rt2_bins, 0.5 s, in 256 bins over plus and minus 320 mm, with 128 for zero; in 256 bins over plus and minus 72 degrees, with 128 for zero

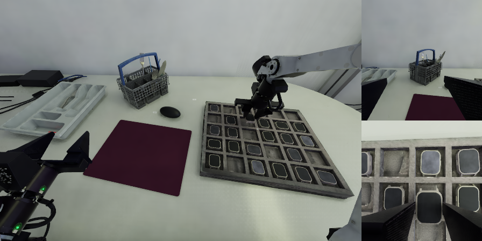R 444 -277 71, 19 -4 -98, -14 -99 1, 39. L 241 296 202, 100 1 -4, 1 -100 2, 88. Camera 32 8 481, 69 1 -73, 1 -100 -1

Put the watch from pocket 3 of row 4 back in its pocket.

0 128 128 125 128 127 128 175 128 128 128 128 128 128 0
